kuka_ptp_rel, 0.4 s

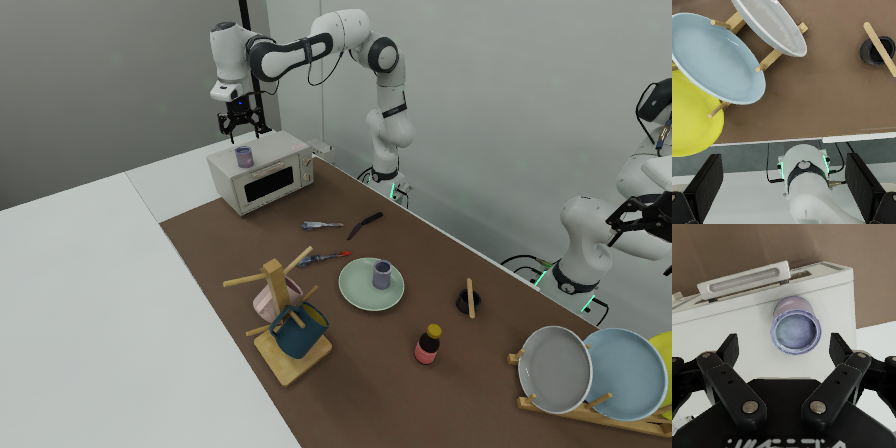R joints -8 7 -9 -91 -1 98 -92, 575 -585 297, -1 -5 -100, 97 -24 0, 85. L joints 1 -46 2 -130 1 86 11, 297 458 351, 0 0 -100, -8 -100 0, 87. Camera 993 370 787, -49 -56 -66, -75 66 0

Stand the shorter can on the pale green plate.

R: PTP_REL {A1 -0.58, A2 0.86, A3 -0.12, A4 0.67, A5 0.31, A6 -0.13, A7 0.63}
R: GRIP(85.3)
